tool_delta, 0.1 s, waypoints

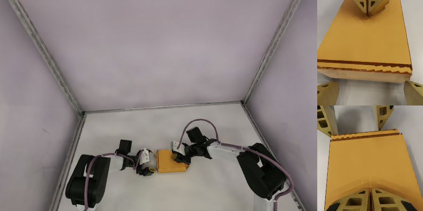R 54 831 390, -74 67 4, 5 0 100, 0. L -54 854 373, 85 51 14, 13 6 -99, 66. Camera 884, -2 73 68, 100 3 0

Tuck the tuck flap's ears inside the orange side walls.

R492497504501497502500 L490508510496500494501
